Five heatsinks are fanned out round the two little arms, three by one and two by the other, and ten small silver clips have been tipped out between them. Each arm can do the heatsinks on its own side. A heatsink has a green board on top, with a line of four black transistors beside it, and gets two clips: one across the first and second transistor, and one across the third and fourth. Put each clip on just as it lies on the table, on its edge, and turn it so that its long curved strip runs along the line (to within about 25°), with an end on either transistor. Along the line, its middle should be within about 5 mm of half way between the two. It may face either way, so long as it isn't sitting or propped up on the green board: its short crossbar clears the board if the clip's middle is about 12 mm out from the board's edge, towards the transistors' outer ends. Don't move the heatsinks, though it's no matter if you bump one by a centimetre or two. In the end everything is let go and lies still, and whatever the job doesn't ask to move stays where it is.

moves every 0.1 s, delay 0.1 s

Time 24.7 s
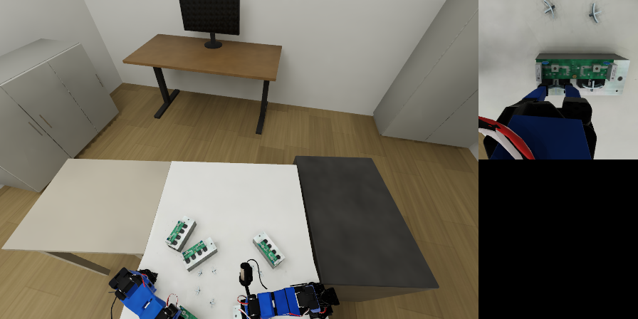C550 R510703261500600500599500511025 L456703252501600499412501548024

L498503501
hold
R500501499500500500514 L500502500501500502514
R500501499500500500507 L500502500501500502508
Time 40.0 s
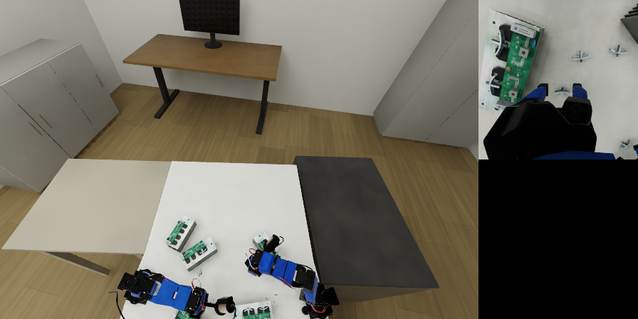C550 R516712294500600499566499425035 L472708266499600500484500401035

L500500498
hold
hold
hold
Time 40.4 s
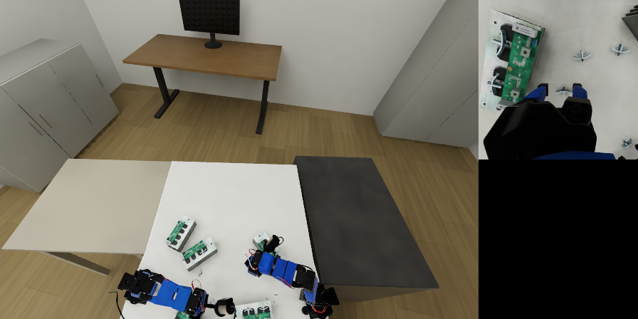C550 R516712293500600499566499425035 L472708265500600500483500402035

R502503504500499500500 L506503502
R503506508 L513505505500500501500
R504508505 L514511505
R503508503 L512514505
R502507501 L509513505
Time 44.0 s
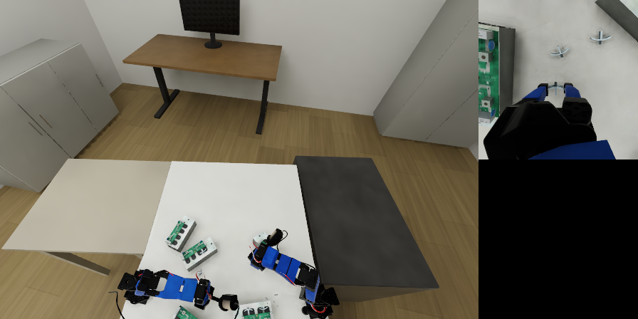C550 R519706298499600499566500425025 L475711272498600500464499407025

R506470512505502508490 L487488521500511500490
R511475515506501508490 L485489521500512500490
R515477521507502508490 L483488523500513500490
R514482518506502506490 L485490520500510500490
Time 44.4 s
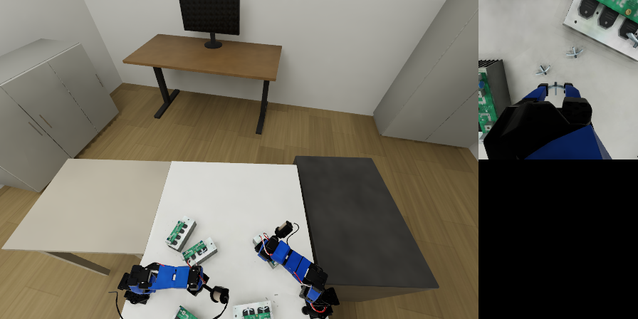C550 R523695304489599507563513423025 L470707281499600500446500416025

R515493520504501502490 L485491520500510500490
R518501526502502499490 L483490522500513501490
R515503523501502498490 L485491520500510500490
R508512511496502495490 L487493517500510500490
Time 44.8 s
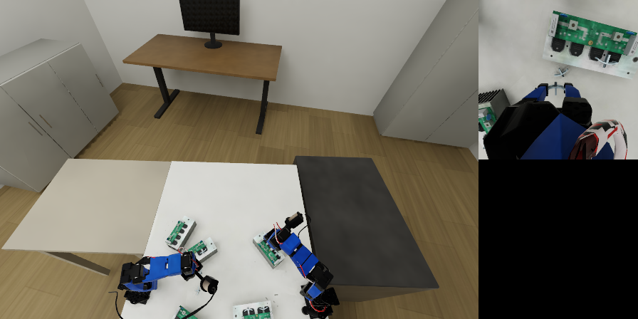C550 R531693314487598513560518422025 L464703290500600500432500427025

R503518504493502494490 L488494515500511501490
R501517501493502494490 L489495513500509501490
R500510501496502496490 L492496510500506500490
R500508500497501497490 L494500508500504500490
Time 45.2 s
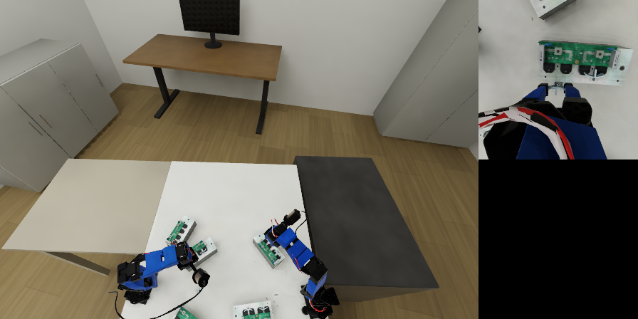C550 R532699316495600505560507420025 L460701296500600500422500438025

R501508499496501497490 L495503507500503500490
R500508500497501497490 L496503507500502499490
R500506500498501498490 L498502506501503498490
R500505500 L499503504500501499490
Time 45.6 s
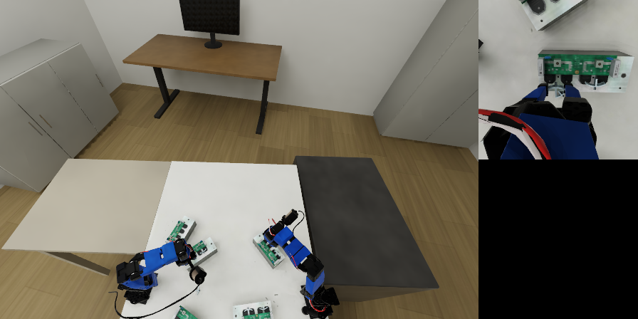C550 R533702316498600500560501420025 L458703298498600500418498442025

R500505500 L499505502
R500506500499501499490 L499506501500500501490
R500504500 L499504501
hold
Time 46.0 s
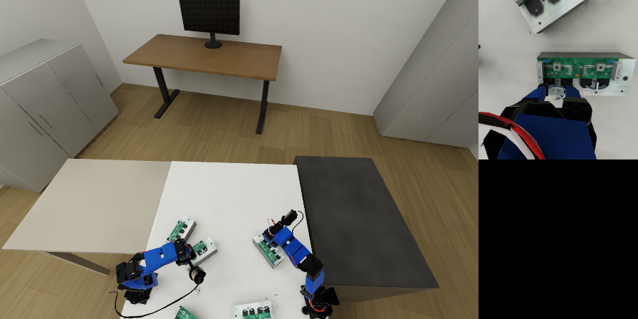C550 R533704316499600499560500420025 L458705299498600500418498443025

hold
R500500500500501500514 L501500501500500500514
R500500500500501500507 L501500501500500500508
hold
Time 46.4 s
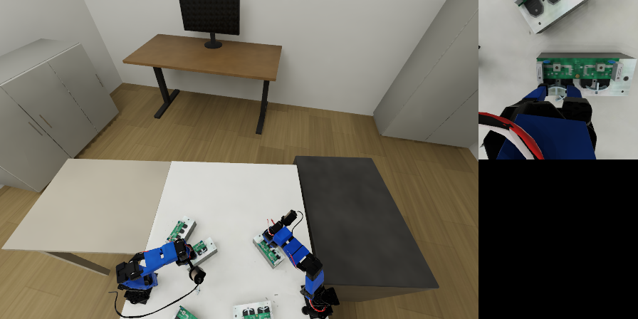C550 R533704315500600498560499420029 L458705299498600499418498443030

hold
hold
hold
hold
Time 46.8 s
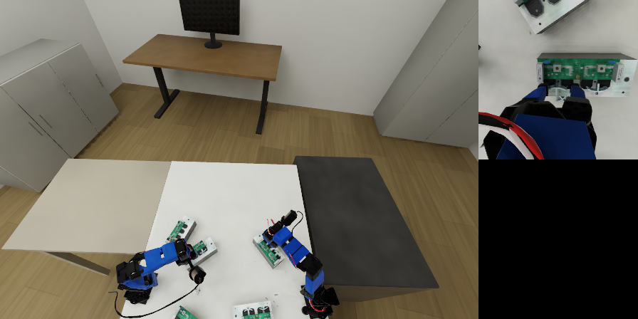C550 R533704315500600498559499420031 L458705299498600499418498443032

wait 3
R500496500501500501500 L502489498501498499500
R500491500 L503479495501497498500
R501490499502500501500 L507483490501490499500
R502491498502500502500 L511493486500484500500
R503489496503500502500 L514499483500483500500
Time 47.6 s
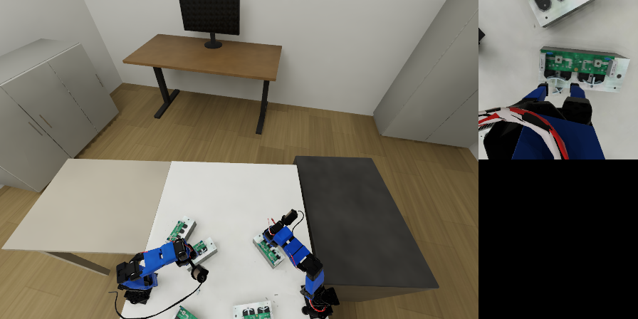C550 R533702316498600500559501419031 L460700297500600500426500433032

R505489494503500502500 L516502482500482500500
R505490492503499503500 L512510483500483501504
R504492491503498503500 L507516486500485501500
R502495493502498502500 L503512491500491501500
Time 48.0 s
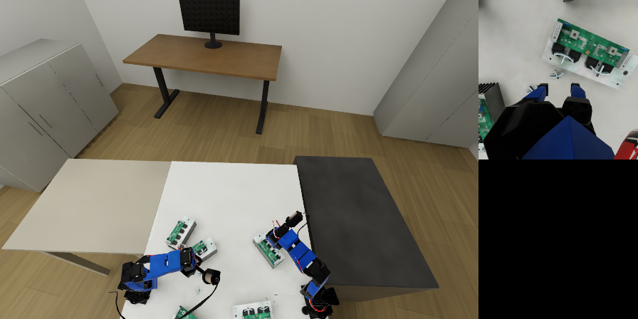C550 R535698313495600504559506420031 L465702291500600500447500415034

R503496494503499502500 L500512493499492502500
R505496493504500503500 L501512495500489501500
R504496493503500503500 L500513495500490502500
R503497495 L500509496500494501500
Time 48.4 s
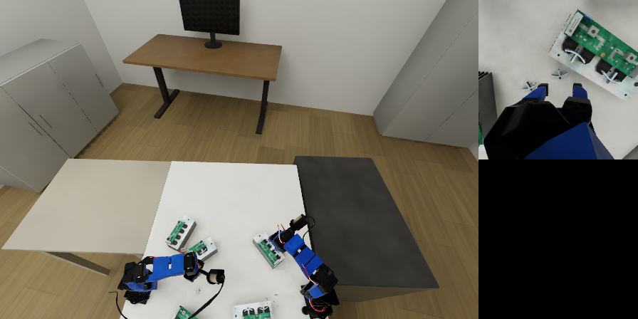C550 R537696311492599508559511420031 L466707289499600500461500408036

R502497497502499502500 L500507496500496501500
R502497496502499502500 L500507496500494500500
R502498496 L499508496500493501500
R502498496502499502500 L499508496500493501500
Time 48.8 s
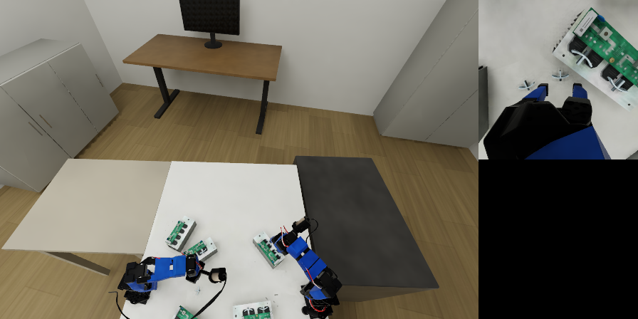C550 R538696309491599510558513420031 L466710289500600500470500405036

R502497496502499502500 L500508496500494501500
R501498497 L499505496500497501500
L499502497
L499500497
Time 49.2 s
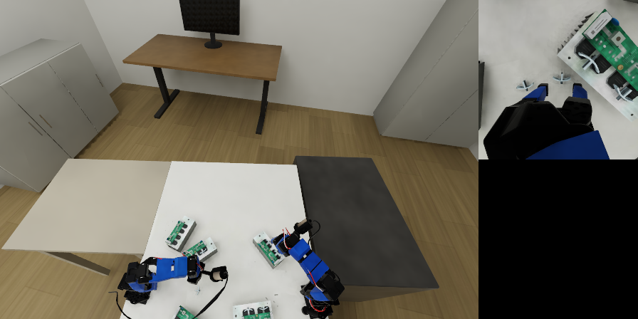C550 R538695309490599511558515420031 L466712289499600500477500403036

L500500497
L500500497
L500500497
hold
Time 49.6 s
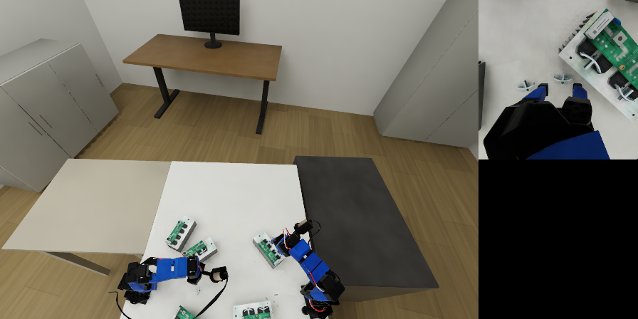C550 R538695308489599512558516420031 L466712288499600500477500403036

hold
hold
hold
L499504503
L498508506
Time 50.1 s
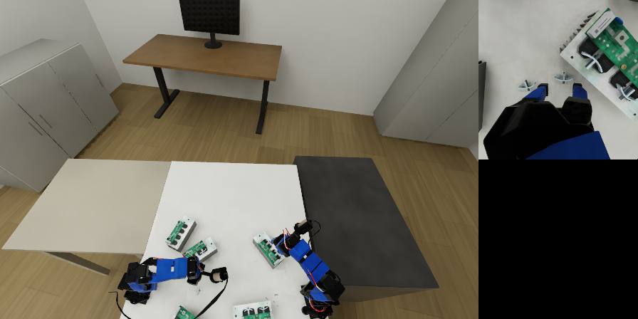C550 R538695308489599512558516420031 L466713288499600500477500403036

L498508507
L498505505
L499505503
L499507503
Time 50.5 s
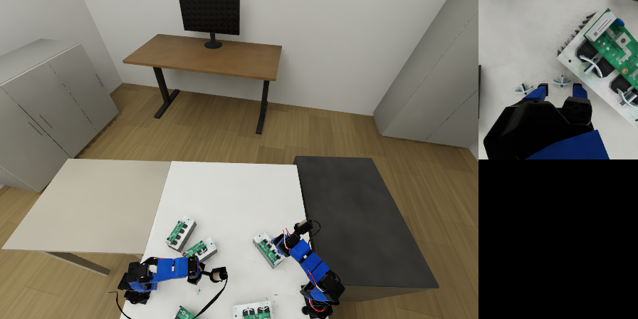C550 R538695308489599512558516420031 L466715289499600500476500403036

L498508503
L499506502
L499505502
L499505503
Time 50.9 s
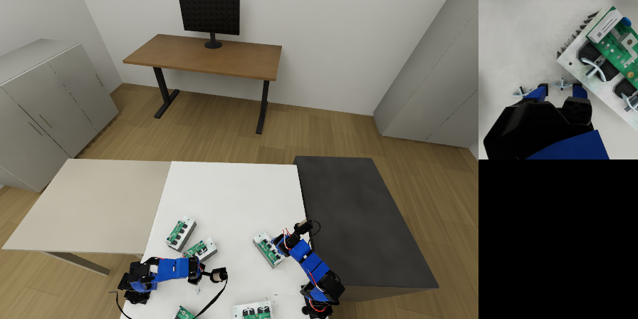C550 R538695308489599512558516420031 L466717289499600500476500403036

L499504503500500500496
L499502502
L499501502
L499501503
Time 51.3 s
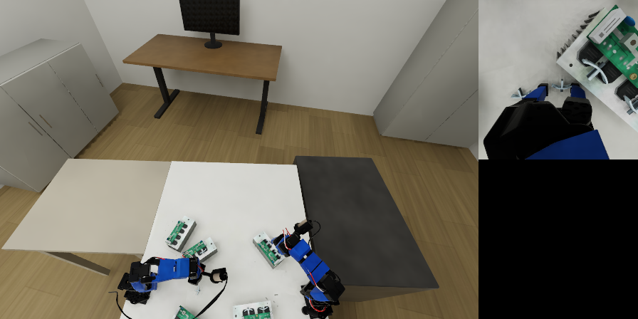C550 R538695308489599512558516420031 L466718289499600500476500403032

L500500503
L500500502
L500500501500500500480
L500500501500500500480
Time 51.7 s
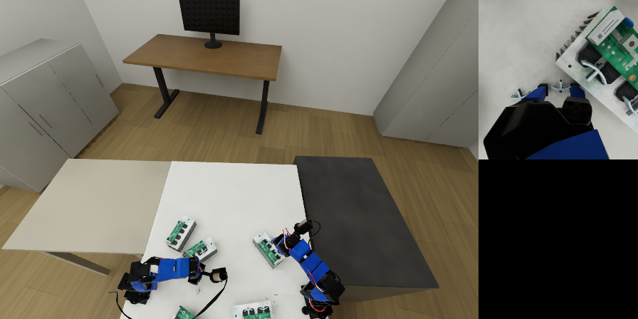C550 R538695308489599512558516420031 L466718289499600500476500403029

L500500501500500500487
L500500500500500501489
L500500500500500501489
L499501500500500501489
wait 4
L502488500500501499490
L504475501501501498490
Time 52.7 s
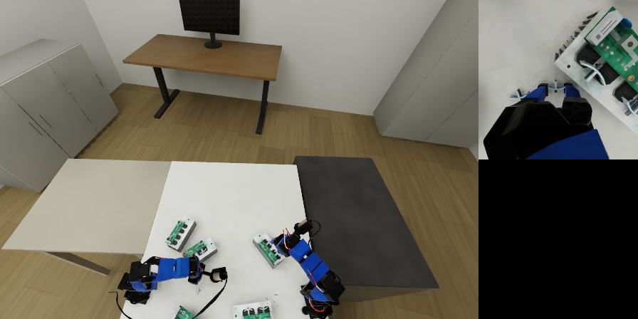C550 R538695308489599512558516420031 L465718289498600500476499403024

L503459502501502496490
L503447504501504495490
L492461513501504496490
L482479521501503497490
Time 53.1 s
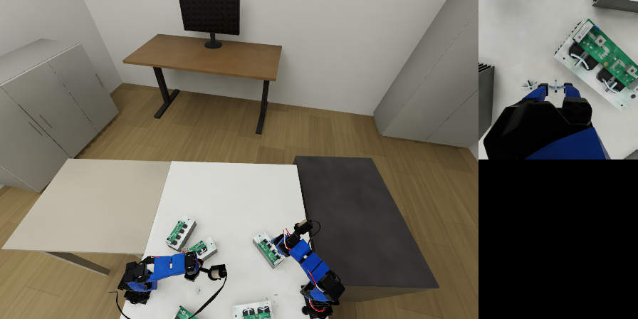C550 R538695308489599512558516420031 L464704291497600500471499404024

L475486523500502499490
L484491513
L485495515501500499490
L479498522501503499490
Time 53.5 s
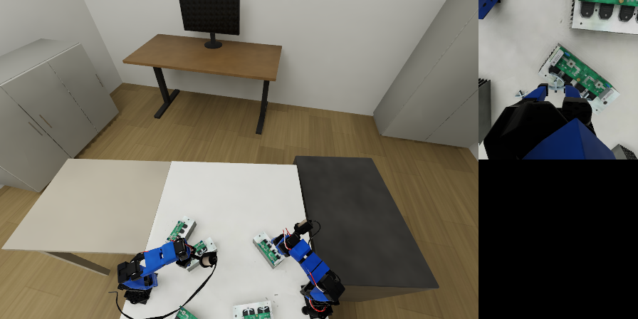C550 R538695308489599512558516420031 L458699299499600500467499405024

L475498526
L484498517501500498490
L486498516502501498490
L483499519502503499490
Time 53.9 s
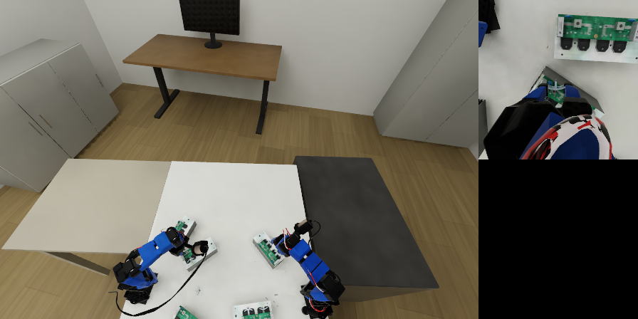C550 R538695308489599512558516420031 L450699308498600499464498407024

L483499519
L488499516502501499490
L494498511
L496503507
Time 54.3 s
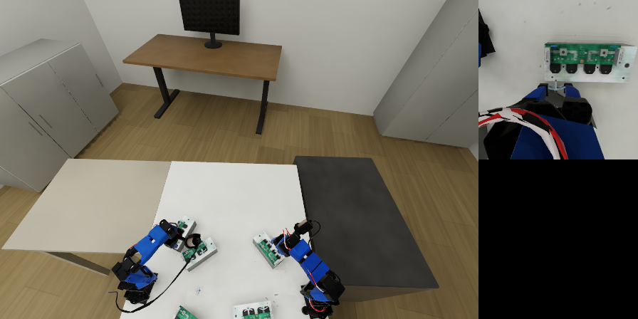C550 R538695308489599512558516420031 L444700314498600498461497408024

L497505505502501499490
L496506504
L496506503
L496505502500500500490
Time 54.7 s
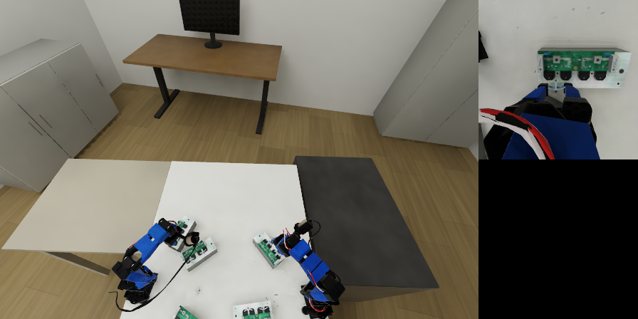C550 R538695308489599512558516420031 L443702317499600499460499408024

L498503502
L500504501
L500506500
L500504500
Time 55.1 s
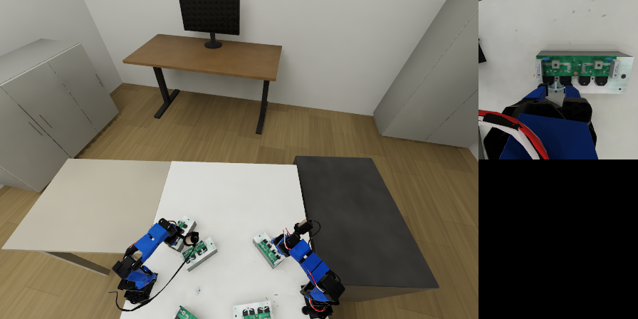C550 R538695308489599512558516420031 L442704317499600499460498408024

hold
hold
L500500501501500499514
L500500501501500499508
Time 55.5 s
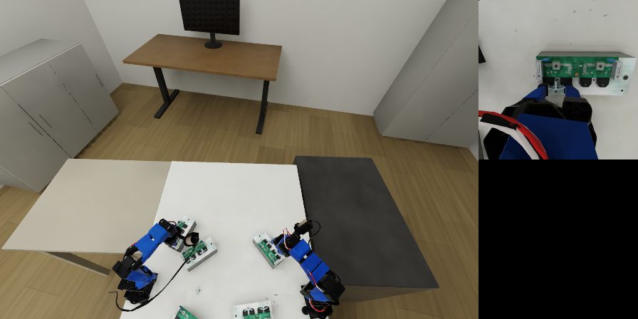C550 R538695308489599512558516420031 L442705317498600499460498408025

hold
hold
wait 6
L502489497501499499500
L505478494502498499500
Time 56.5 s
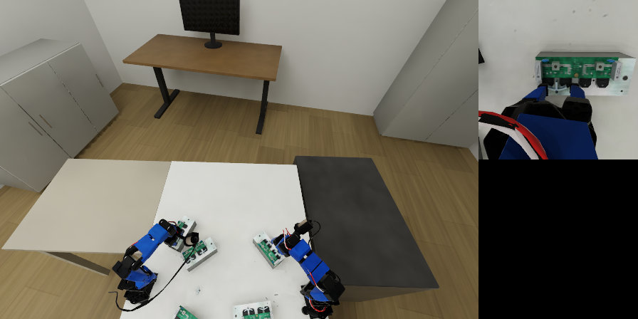C550 R538695308489599512558516420031 L442705317499600499461498408032

L511481482502495499500
L517488473502494499500
L514492473500496500500
L513495472500495499500
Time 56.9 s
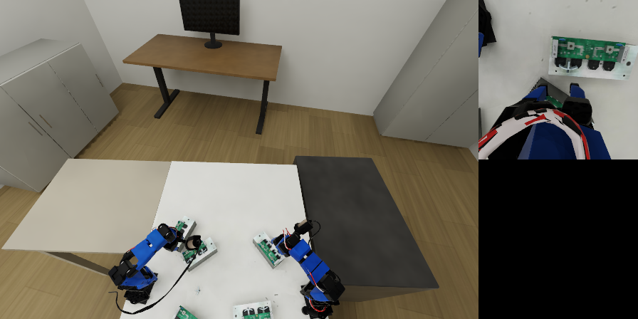C550 R538695308489599512558516420031 L446698310501600502469502405032

L515496468501494497500
L517496465501495496500
L510497479
L510503481498498501504
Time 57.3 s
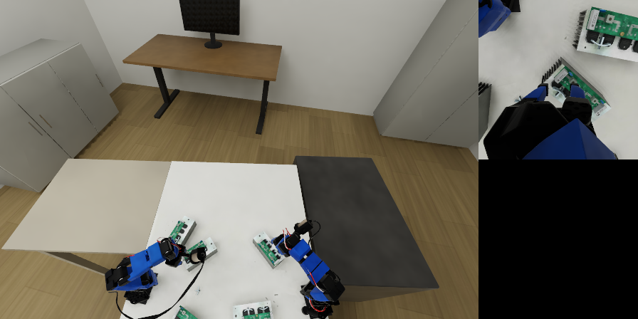C550 R538695308489599512558516420031 L452697299505600503478504402032

L515508474497494504500
L518511469497495505500
L512507481499498502500
L509511483500498501500
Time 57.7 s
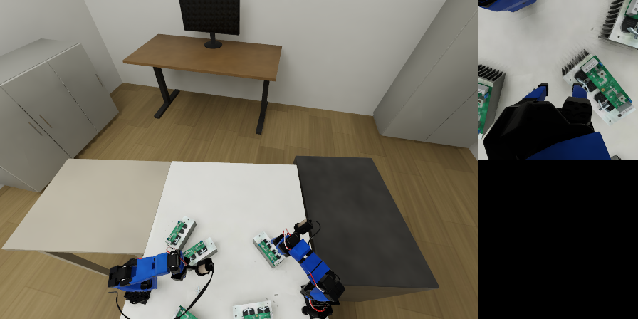C550 R538695308489599512558516420031 L455700289499600500486500401035

L511516479500494500500
L508518477500496502500
L505516481500497502500
L503509489
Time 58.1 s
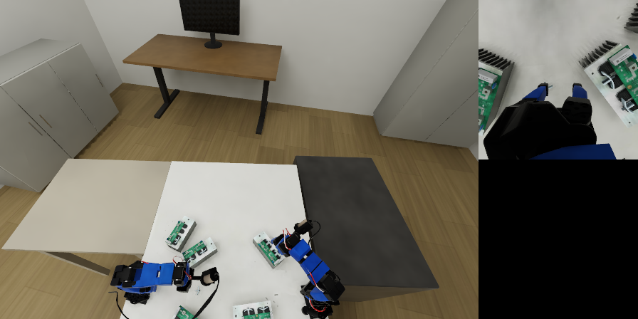C550 R538695308489599512558516420031 L460706281500600500494500400035

L504507491500499501500
L505507490500497500500
L505506490
L506505491500499499500
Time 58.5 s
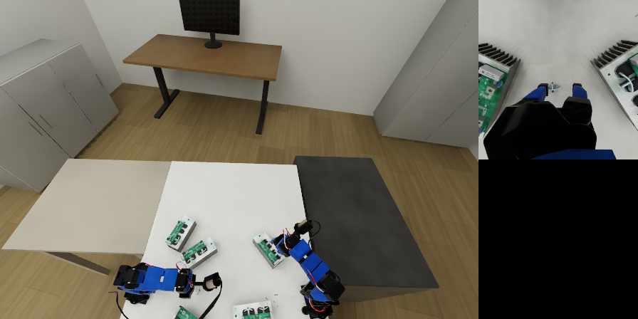C550 R538695308489599512558516420031 L461709278499600500497500400035

L505505492
L504504492500499499500
L504504492500498499500
L504504492
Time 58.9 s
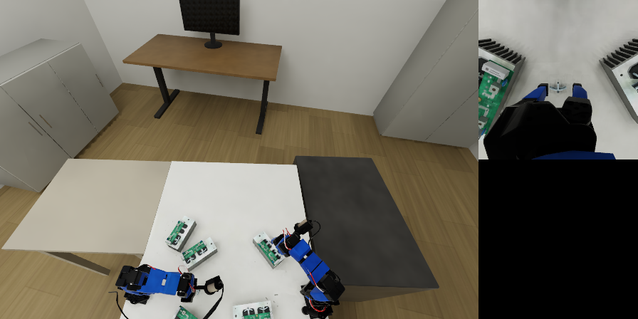C550 R538695308489599512558516420031 L462711276499600500500500400035

L504502494500499500500
L503500496
L502499497
L502499497
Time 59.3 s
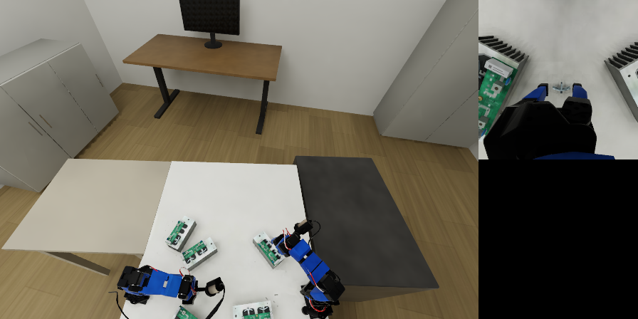C550 R538695308489599512558516420031 L462712275498600500502500400035

L502499497
L502500497
L501500498
hold
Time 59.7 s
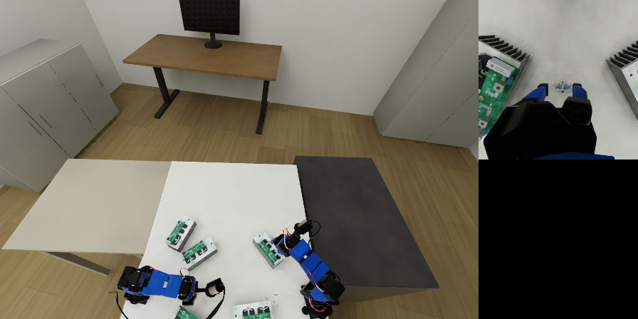C550 R538695308489599512558516420031 L463712274499600500501500400035

hold
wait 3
L504503503
L507506506
L506506507
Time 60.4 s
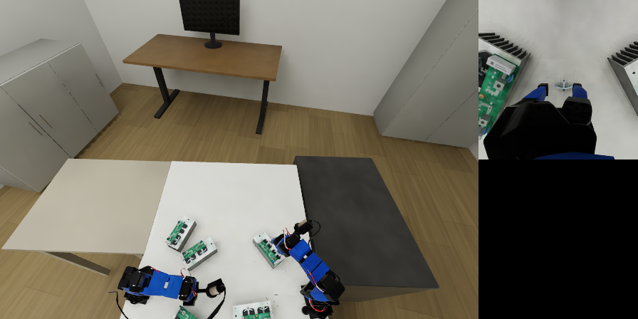C550 R538695308489599512558516420031 L464713274499600500501500400035

L502507506
L500508504
L498508503500501502500
L496509503500501503500
